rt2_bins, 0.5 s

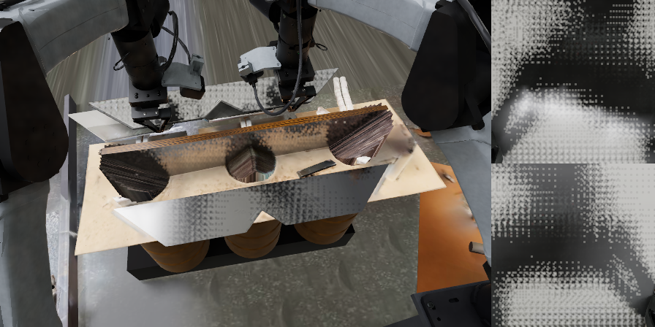R 457 -97 80, 12 -1 -99, 99 1 12, 91. L 449 173 81, 12 4 -99, -99 -1 -12, 91. Camera -16 59 532, 55 -7 -83, -16 -99 -2

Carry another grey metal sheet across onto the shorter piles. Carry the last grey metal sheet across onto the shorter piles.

0 129 128 119 128 128 128 125 129 128 119 128 128 128 125
